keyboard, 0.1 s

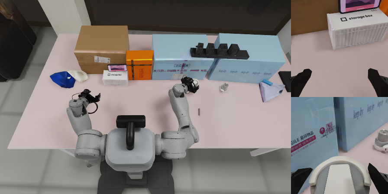R 421 1119 760, 70 38 60, 63 7 -78, 81. L -360 1115 645, 20 60 78, 97 0 -25, 82. Camera 1276, 2 88 48, 100 -2 0

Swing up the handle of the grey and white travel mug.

R> d1 r1 w1 k3 j3
